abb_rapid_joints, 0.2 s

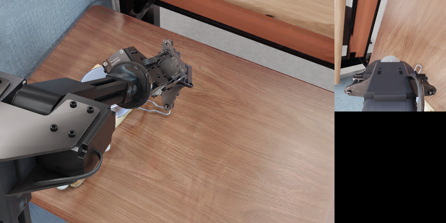R joints 8 16 29 41 4 33, 396 58 74, 65 13 -75, -67 -38 -64, 35. Camera 11 -137 633, 48 25 -84, 47 -88 0
MoveAbsJ [7.8,16.0,29.1,41.5,4.4,33.0], vmax, fine, tool0;
g_MoveTo 35.4;

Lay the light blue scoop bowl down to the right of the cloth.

MoveAbsJ [10.4,14.1,34.0,52.7,-5.2,16.0], vmax, fine, tool0;
g_MoveTo 29.5;
